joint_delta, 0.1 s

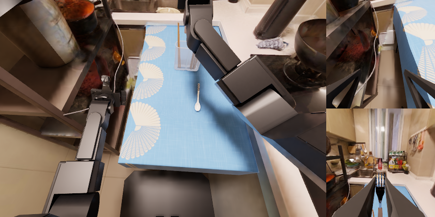R joints -50 5 41 -74 -19 -36 14, 792 -71 386, 98 2 22, 1 -100 1, 21. L joints 6 -8 0 86 0 0 -33, 609 272 26, 85 8 -52, 1 -99 -14, 99. Torso joints 53. Base. Camera 218 26 540, 50 0 -86, 0 -100 0

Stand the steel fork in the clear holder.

R497485477590481548383479 B500500500
